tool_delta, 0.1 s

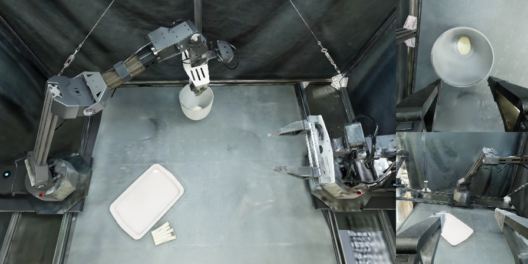R 169 493 187, -100 -5 -5, -4 -11 99, 65. L -15 637 474, 6 100 4, 29 2 -96, 64. Camera 821, 0 90 43, 100 0 0

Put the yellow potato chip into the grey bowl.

R500500500 L503504486500503500501
